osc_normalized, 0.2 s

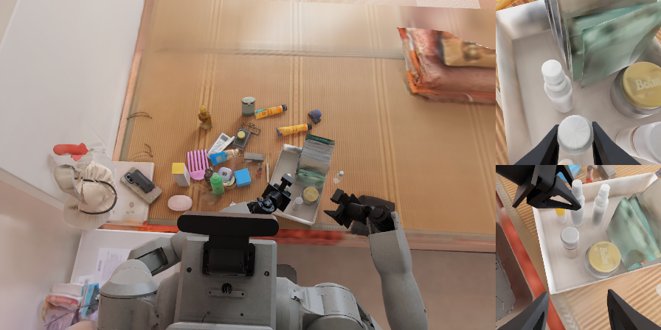R 359 -319 198, 36 60 -71, 86 -50 1, 49. L 444 -164 104, 61 -42 -67, -57 -82 0, 27. Camera 21 -38 1378, 38 2 -93, 5 -100 0

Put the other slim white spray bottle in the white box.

[0.000, 0.000, 0.000, 0.000, 0.000, 0.000, -0.11, -0.007, -0.022, -0.030, 0.001, 0.003, -0.001, 1.00]
